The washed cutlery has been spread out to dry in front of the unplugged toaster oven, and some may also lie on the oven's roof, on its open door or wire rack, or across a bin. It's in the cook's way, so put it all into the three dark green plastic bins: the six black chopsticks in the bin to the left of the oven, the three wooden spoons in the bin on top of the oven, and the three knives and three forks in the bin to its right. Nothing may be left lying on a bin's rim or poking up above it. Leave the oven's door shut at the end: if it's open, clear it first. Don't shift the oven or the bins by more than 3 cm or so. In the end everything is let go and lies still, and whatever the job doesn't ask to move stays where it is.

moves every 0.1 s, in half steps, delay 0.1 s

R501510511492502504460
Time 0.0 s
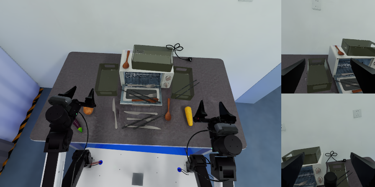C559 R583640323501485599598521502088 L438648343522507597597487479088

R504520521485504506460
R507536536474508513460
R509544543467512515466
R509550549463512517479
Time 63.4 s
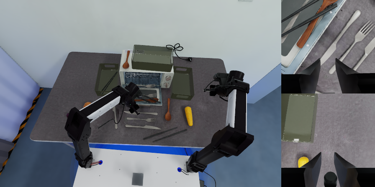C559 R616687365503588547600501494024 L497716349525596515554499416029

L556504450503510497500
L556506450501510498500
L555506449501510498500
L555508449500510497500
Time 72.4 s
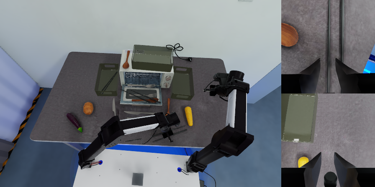C559 R616687365503588547600501494024 L547732319530595509533498406029

L507518501
L506518499
L506516499
L506516499
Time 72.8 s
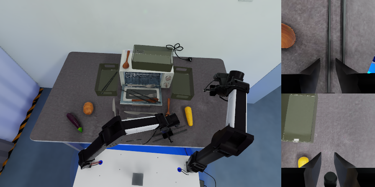C559 R616687365503588547600501494024 L547736319530595509533498406029

L504514498
L504508498
L503506500
L501506498
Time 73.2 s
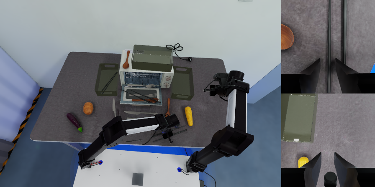C559 R616687365503588547600501494024 L548736319531595510533499406029

L501506498
L501506498
L501506498
L501506498
L501506498
L498504499
L498504499
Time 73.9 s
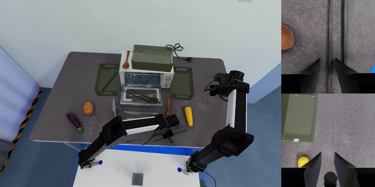C559 R616687365503588547600501494024 L548736319531594510534499406029

L498506499
L498506499
L498504499
L498508499
L498512499
L500510500
L498510499
L498510499
L498510499
L498510499
L498510499
L498510499
L498508499
L498508499
L498510499
L498510499
L498508499
L498508499
L498510499499500502470
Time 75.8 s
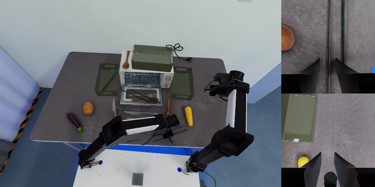C559 R616687365503588547600501494024 L548736319532594511534499406029

L498510499499500502470
L497508495497502503484
L495510491
L495510491
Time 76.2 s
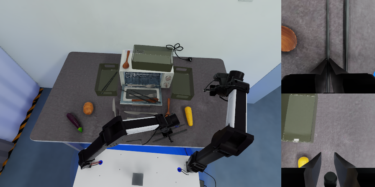C559 R616687365503588547600501494024 L548736320532594512534500406005

L495510491
L495494491
L495478491
L495440491
L497406495
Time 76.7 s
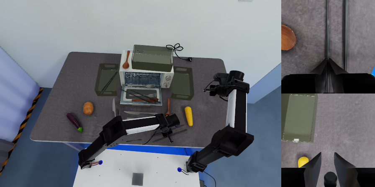C559 R616687365503588547600501494024 L547735319529595509534499406005

L501422498
L501454498
L500484497
L501486498
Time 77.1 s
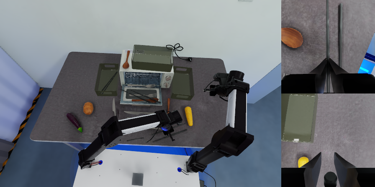C559 R616687365503588547600501494024 L547726319529595509533499406005

L504486501
L504486501
L504486501
L504486501
L504486501
L503486500
L503488500
